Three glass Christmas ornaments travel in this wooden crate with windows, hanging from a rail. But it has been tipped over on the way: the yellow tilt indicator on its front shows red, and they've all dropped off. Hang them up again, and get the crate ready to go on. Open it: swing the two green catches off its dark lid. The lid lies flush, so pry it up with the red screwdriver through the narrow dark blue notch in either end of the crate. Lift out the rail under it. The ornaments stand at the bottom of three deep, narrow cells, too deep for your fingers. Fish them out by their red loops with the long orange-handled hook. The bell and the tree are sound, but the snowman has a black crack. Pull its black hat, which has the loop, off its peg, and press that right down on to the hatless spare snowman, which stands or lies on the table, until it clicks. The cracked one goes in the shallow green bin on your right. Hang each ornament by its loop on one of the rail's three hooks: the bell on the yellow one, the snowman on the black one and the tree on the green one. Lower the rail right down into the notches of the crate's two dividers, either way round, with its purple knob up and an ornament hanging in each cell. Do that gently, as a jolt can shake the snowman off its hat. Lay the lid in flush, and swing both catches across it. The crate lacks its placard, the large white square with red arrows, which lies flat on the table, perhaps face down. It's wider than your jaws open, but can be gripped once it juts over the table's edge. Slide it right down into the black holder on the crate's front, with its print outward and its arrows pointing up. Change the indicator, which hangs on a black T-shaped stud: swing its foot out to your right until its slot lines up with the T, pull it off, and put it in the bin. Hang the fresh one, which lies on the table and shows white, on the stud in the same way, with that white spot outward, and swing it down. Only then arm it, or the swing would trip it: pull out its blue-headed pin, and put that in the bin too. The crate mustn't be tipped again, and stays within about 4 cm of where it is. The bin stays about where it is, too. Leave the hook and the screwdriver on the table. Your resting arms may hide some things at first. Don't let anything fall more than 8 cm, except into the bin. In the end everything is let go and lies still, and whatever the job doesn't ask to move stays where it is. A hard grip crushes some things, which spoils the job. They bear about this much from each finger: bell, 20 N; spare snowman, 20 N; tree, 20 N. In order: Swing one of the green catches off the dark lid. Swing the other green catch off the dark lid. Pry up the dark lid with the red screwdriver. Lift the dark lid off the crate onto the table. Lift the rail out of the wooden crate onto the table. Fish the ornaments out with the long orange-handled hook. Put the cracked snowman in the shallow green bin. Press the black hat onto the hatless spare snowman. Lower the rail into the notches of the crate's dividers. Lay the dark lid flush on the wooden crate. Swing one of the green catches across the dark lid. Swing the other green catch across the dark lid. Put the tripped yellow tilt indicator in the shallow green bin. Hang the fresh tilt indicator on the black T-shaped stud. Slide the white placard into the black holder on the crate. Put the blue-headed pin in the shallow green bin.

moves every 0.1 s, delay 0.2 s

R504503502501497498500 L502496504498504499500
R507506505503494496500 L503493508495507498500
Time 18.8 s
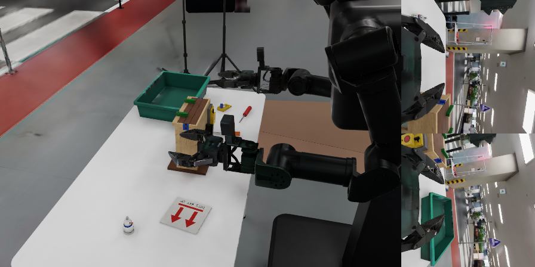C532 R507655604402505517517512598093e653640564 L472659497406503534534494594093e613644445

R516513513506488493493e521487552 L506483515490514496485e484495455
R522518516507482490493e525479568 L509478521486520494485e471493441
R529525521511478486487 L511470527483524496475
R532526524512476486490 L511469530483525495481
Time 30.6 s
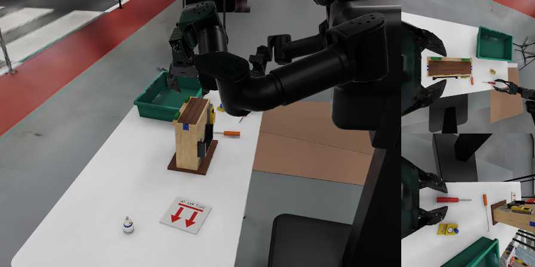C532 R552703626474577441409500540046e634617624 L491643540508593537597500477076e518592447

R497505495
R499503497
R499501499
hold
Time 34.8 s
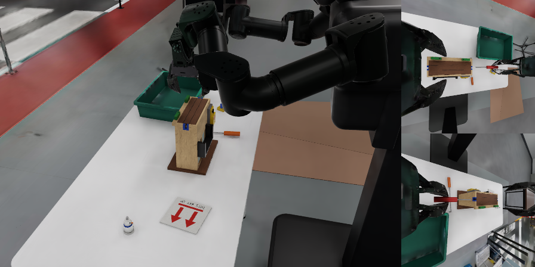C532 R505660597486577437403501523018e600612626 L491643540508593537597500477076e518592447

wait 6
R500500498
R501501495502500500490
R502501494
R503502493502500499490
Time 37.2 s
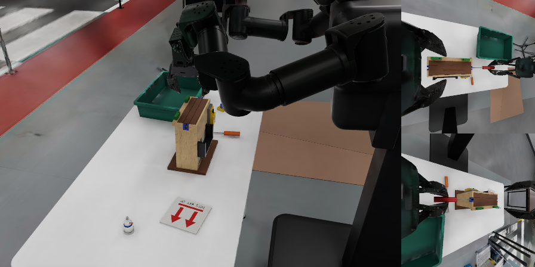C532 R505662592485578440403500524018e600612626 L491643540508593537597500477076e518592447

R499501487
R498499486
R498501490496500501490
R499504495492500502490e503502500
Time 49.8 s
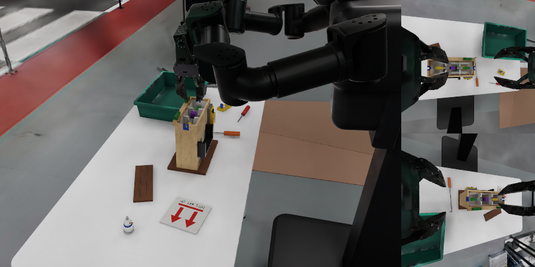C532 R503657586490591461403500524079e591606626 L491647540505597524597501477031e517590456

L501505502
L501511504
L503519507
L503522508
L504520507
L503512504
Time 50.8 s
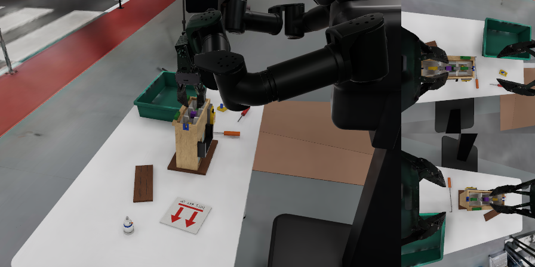C532 R503657586490591461403500524079e591606626 L492656543505597524597501477031e519595459

L501506501
L501507501
L501509501
L500508500500500500495
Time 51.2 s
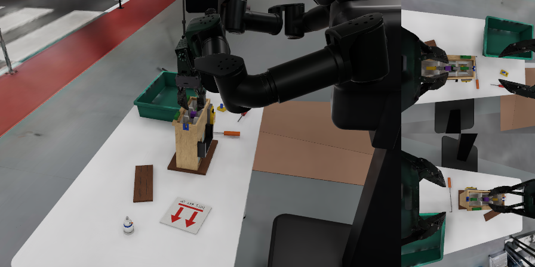C532 R503657586490591461403500524079e591606626 L492658544505597524597501477031e519596459

L500508499500500500495
L500509499500499500493
L501509498
L501507498
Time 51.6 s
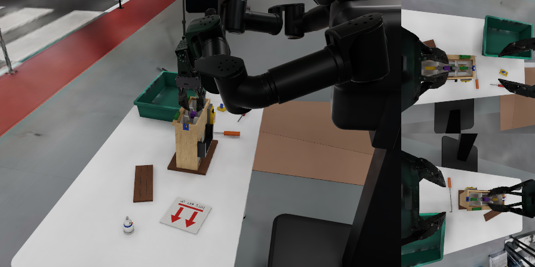C532 R503657586490591461403500524079e591606626 L492660544505597524597501477025e519597459

L500502498
L499502499
L500502499
L500502499
L500502499
L500502499
L500502499
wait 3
L499501499500500500486
L499501499500500500486
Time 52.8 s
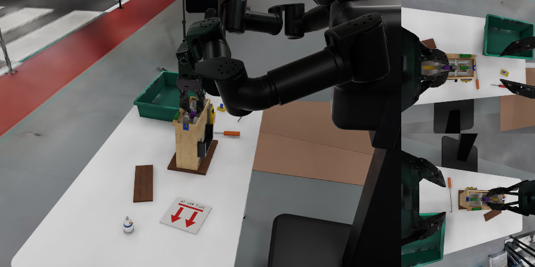C532 R503657586490591461403500524079e591606626 L493661544505597524597501477023e520598459

L500500500500500500490
L500499501500500500491
L500499501500500500491
L500499501500500500491
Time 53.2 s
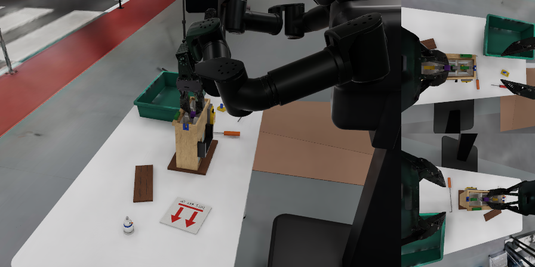C532 R503657586490591461403500524079e591606626 L492661544505597524597501477018e520598459

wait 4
L500493500
L500486500
R498496495 L500476501
R497492489 L500471501
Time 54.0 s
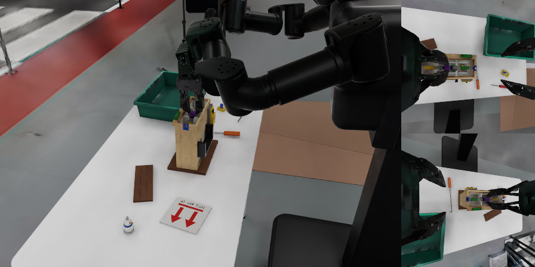C532 R503657586490591461403500524079e591606626 L492659543505597524597500478018e519596459

R493484475 L500463501
R491478466e479490494 L499457501
R488478455e473489490 L502457488500503501490
R485480453 L506461475500505501490
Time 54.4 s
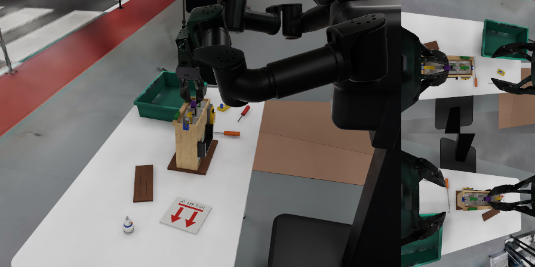C532 R502653578491591460403502525079e586605623 L493646543506597524597500478018e517590457

R485489448 L510475458500506501490
R486496447 L514485449501507501490
R488505451 L518496445500507500490
R489510457 L521503445500506500490
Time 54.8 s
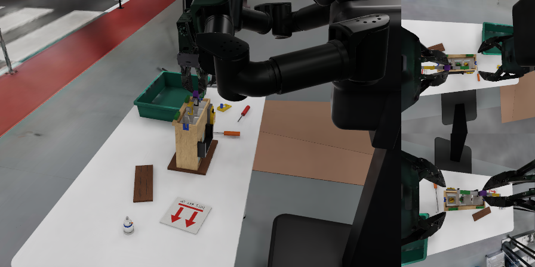C532 R497648559491591461403501525079e575604616 L496636529507597523595501470018e518583444

R492510470e486501484 L522511445500504499490
R495507480e491499490 L522515446500503499490
R496502492 L520520448e533503444
R498501496 L520523448500502500490e538501446
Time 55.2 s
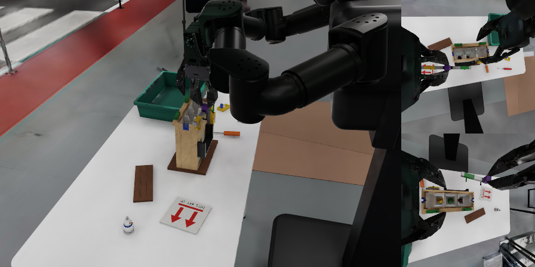C532 R494652546491591460403501525079e568605609 L504639507508597523593501464018e526584421

R498500500 L517525448
R498499500 L518529449500500499490
R498499500 L516532450500498499490
R498499500 L515533450
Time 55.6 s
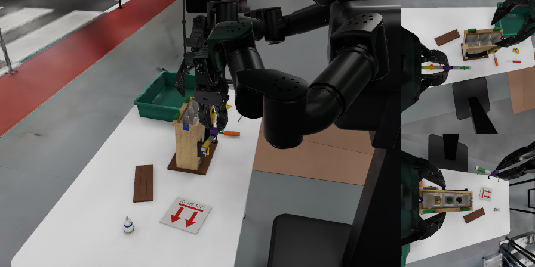C532 R494653545491591460403501524079e567605608 L510649487508597523593502462018e541584401

R498499500 L513535451499497498490
R498499500 L511537451499496498490
L508538451499496498490
L506539451499495498490
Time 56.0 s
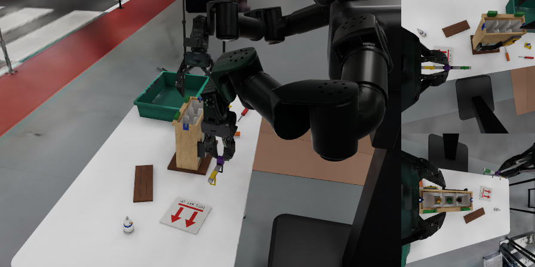C532 R493652545491591461403501524079e567605608 L513662468506597524594502466018e558579389

L502540452499495499490
L501541453499495499490
L500539458500494498490
L499537462500495498490
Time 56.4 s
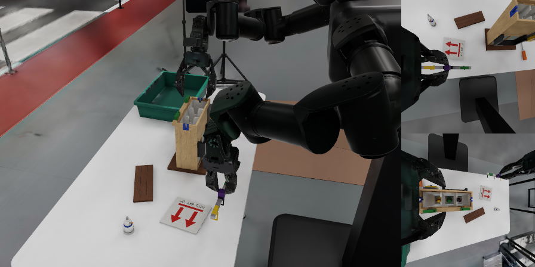C532 R493652545491591461403500524079e567605608 L512680448505597524596502473018e567576385

L500530477499497499490
L502525490
L503518501
L502515501
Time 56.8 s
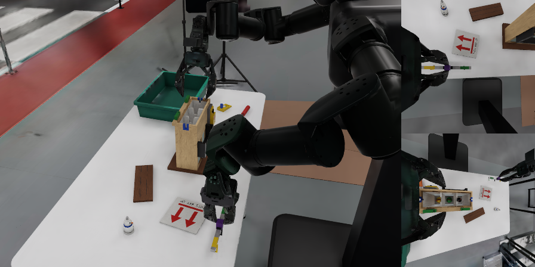C532 R493652545491591461403500524079e567605608 L511690439504597524597502476018e567577385

L502509502
L502503502
hold
hold
